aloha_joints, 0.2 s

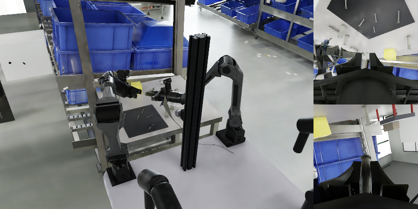R joints 57 97 -38 26 -49 -1, 305 33 134, 79 60 -16, -56 80 24, 13. L joints -13 64 -53 -34 54 41, 249 148 178, 39 -57 -72, 69 70 -19, 15. Camera -811 448 870, 77 -31 -56, -38 -93 0
[-0.220, 1.121, -0.926, -0.586, 0.948, 0.717, 0.18, 0.992, 1.691, -0.664, 0.456, -0.858, -0.009, 0.15]

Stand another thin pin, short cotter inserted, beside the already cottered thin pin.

[-0.168, 1.021, -0.871, -0.426, 0.950, 0.745, 0.19, 0.941, 1.749, -0.958, 0.422, -0.451, -0.083, 0.00]
